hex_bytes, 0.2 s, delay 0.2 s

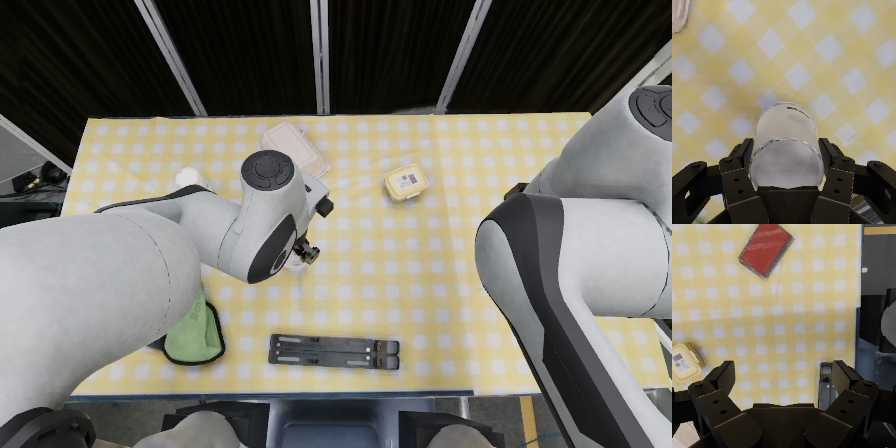R 255 565 177, 1 100 -1, -5 -1 -100, 85. L -92 777 257, 0 100 0, 76 1 -65, 57. Camera 879, 0 93 37, 100 0 0

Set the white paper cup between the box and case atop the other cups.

80080080080080080000377A5DE6C37EF7F897E53D
